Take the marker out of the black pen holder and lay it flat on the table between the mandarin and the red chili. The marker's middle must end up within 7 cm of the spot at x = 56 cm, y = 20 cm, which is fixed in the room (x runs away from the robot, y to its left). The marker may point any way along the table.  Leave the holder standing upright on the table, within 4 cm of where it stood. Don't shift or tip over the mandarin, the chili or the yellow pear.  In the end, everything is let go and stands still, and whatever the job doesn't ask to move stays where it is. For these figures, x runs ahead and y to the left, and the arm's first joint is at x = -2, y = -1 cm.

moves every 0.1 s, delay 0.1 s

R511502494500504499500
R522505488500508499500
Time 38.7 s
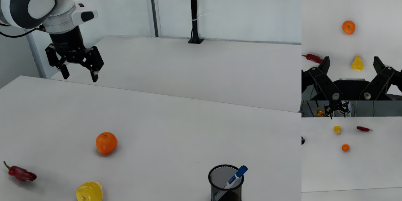C532 R441603454500599516594506467090e379548341

R535508481501512498492
R544509477501515497492
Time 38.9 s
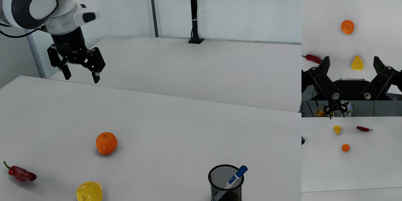C532 R445604452500599516593506463089e379548341

R547510475501516496492
R546510475501516496500
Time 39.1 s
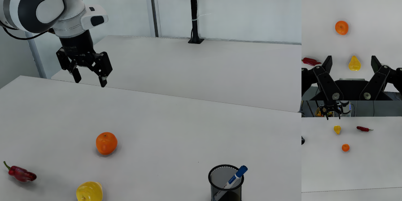C532 R452606449502599517589505456082e380548340

R544510475501516495500
R544510476501516495500
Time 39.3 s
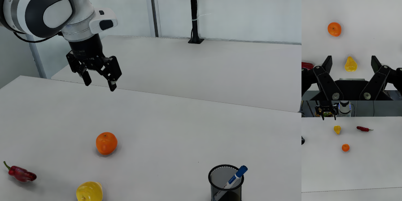C532 R459607445505598517586504449082e381548340

R532507482501512496500
R532507482501512496492
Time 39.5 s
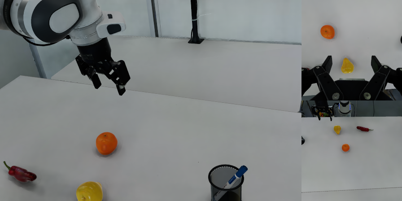C532 R464609442507598517582504443082e381548339

R535507481501513496492
R541509478501515496492
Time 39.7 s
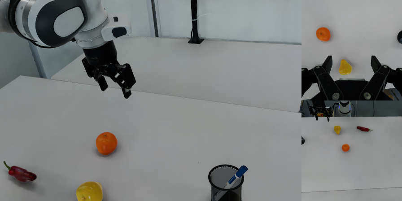C532 R468610440509598517579503439073e382548339

R533508482500512496500
R535509482500512496500
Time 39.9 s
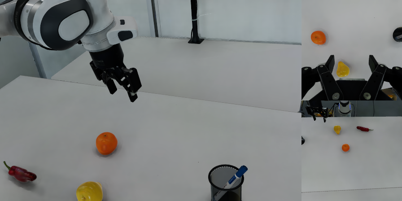C532 R474611436511598516574503433074e382548339

R537510482500513496500
R542511480500515496500
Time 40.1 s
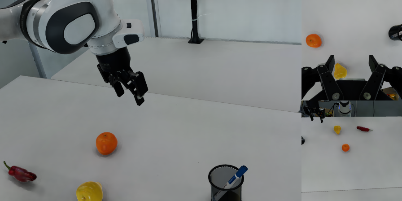C532 R478612434513598516571502429074e383549339

R534509484500512496500
R536510483500512496492
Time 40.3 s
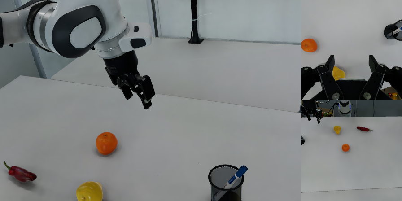C532 R484614431515598515566501425074e384549340

R538510483500513496492
R543511480501515496493
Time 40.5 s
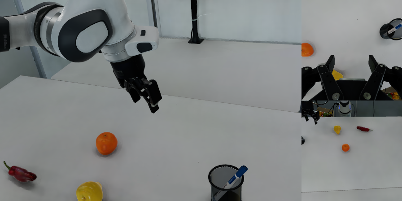C532 R488615429517597514561501421065e386549340

R535509484500512496500
R537510483500512496496
